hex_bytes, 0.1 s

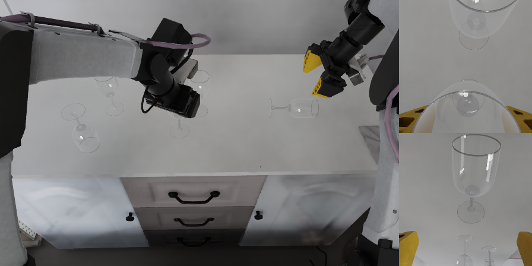R 297 475 563, -37 93 4, 0 5 -100, 83. L -48 490 484, 19 89 42, 91 -1 -41, 57. Camera 602, 1 78 63, 100 -1 0

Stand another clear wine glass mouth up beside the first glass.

8137FD8217F08048091A880380682A800800800739
